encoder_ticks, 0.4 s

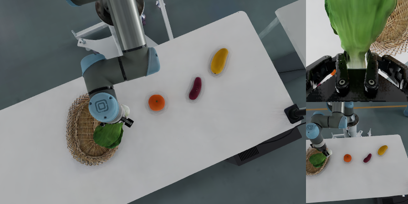R joints 110 -104 -104 -62 90 48, 562 66 141, 0 0 -100, -46 -89 0, 41. Camera 633 205 1073, -15 -1 -99, -6 100 0
3302,864,869,1342,3076,2593,41

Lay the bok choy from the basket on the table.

3455,883,833,1357,3075,2745,1
